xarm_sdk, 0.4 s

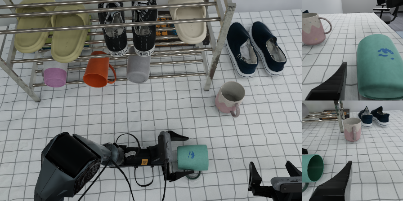R 170 -299 121, 92 1 -39, 0 -100 -2, 100. L 227 -79 48, 8 -95 -31, -100 -6 -7, 99. Camera 8 31 837, 47 0 -88, -2 -100 -1
right.set_servo_cartesian([169.5, -298.6, 121.3, -177.5, -66.7, -2.1])
right.set_gripper_position(850)
left.set_servo_cartesian([226.8, -79.2, 48.0, -167.9, -71.7, -97.9])
left.set_gripper_position(841)

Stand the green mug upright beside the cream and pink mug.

right.set_servo_cartesian([169.5, -281.4, 120.5, -153.2, -47.7, -28.1])
left.set_servo_cartesian([233.3, -41.0, 104.7, -167.2, -72.8, -93.0])
left.set_gripper_position(849)
